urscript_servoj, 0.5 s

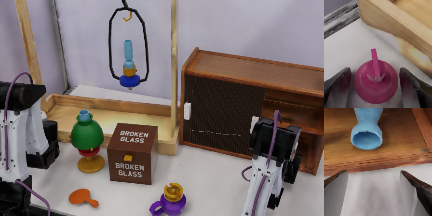R joints -11 120 33 79 -1 1, 453 -386 49, 98 -17 -14, -18 -98 -3, 62. L joints 7 112 17 76 -42 -14, 322 455 24, 61 75 -26, 78 -63 0, 56. Camera -545 -301 884, 79 26 -55, 31 -95 0
servoj([-0.1900, 2.0862, 0.5726, 1.3782, -0.0126, 0.0195]) # right
rq_move(70) # right
servoj([0.1247, 1.9574, 0.2918, 1.3249, -0.7316, -0.2394]) # left
rq_move(88) # left

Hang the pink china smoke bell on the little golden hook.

rq_move(72) # right
servoj([0.1217, 1.9574, 0.2918, 1.3278, -0.7374, -0.2394]) # left
rq_move(181) # left
